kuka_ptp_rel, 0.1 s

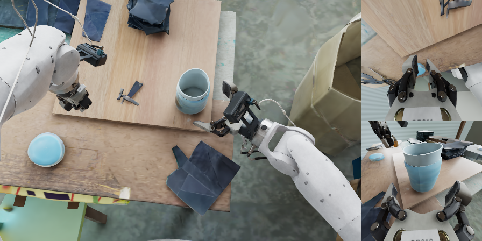R joints -51 -51 28 -81 -43 -25 -6, 523 -4 62, 47 88 -5, 88 -47 0, 125. L joints 144 73 -98 -81 -56 -19 -46, 472 307 81, -1 0 -100, -43 -90 1, 19. Camera 154 23 930, 34 3 -94, 10 -99 0

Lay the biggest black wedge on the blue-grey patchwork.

R: PTP_REL {A1 -1.81, A2 4.64, A3 1.21, A4 -4.77, A5 1.62, A6 1.99, A7 0.29}
R: GRIP(126.1)
L: PTP_REL {A1 3.08, A2 1.96, A3 -1.55, A4 5.31, A5 -1.57, A6 -0.03, A7 -2.58}
L: GRIP(14.0)
